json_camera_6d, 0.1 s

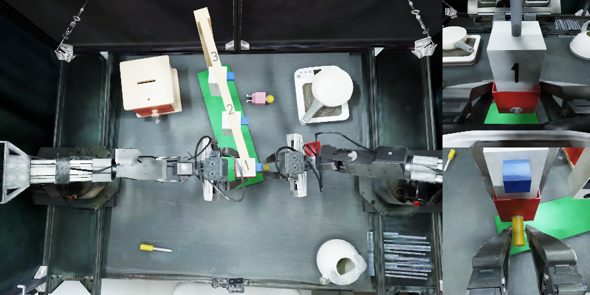R 112 54 700, -80 10 59, -3 -99 13, 15. L 57 54 686, 92 2 40, 2 99 -11, 49. Camera 851, -5 -11 -99
{"right": {"position": [0.112, 0.054, 0.700], "rotation": [-0.597, -0.085, -0.798, -0.031, -0.991, 0.129], "gripper": 0.015}, "left": {"position": [0.057, 0.054, 0.686], "rotation": [0.401, -0.115, -0.909, 0.025, 0.993, -0.114], "gripper": 0.049}}

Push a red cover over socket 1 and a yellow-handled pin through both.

{"right": {"position": [0.107, 0.053, 0.697], "rotation": [-0.591, -0.083, -0.802, -0.032, -0.991, 0.126], "gripper": 0.011}, "left": {"position": [0.057, 0.054, 0.689], "rotation": [0.392, -0.114, -0.913, 0.022, 0.993, -0.114], "gripper": 0.038}}
